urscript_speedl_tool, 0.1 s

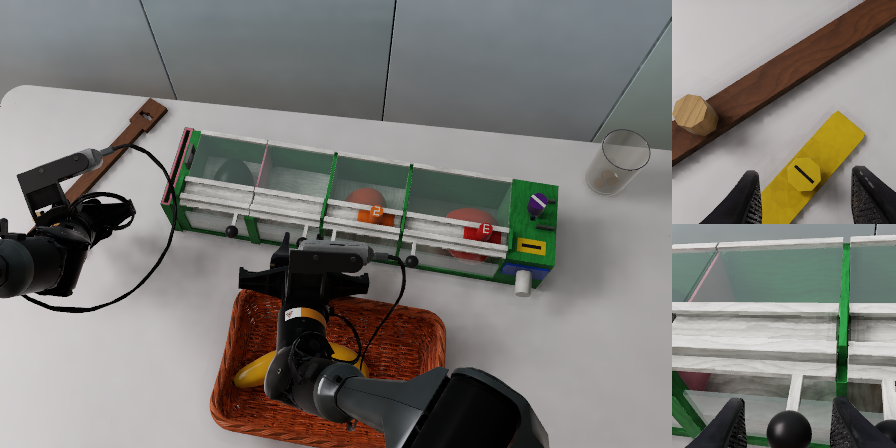R -45 845 353, -6 44 90, 99 14 0, 36. L -362 872 400, -24 81 53, 91 0 41, 35. Camera 939, 0 91 41, 100 0 0

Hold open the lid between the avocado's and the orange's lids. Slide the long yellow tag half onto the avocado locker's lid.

speedl(in_tool([0.000, 0.000, 0.000, 0.00, 0.00, 0.00]), a=5) # right
rq_move(162) # right
speedl(in_tool([-0.013, 0.000, 0.049, 0.00, 0.00, 0.00]), a=5) # left
rq_move(178) # left
